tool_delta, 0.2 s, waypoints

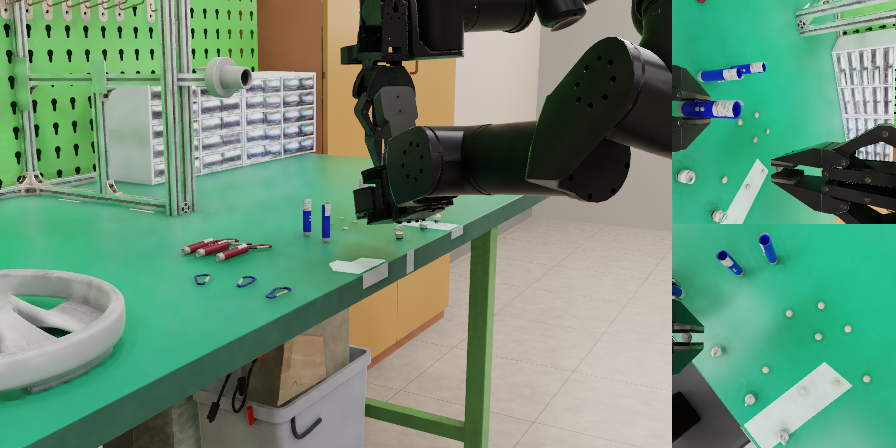R 73 172 1240, 0 100 0, 94 0 34, 7. L 43 236 1168, -31 35 89, 94 0 33, 13. Camera 297, 0 22 98, 100 0 0

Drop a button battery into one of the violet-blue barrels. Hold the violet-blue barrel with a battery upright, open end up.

R483482492500500501493 L500500500500500500487
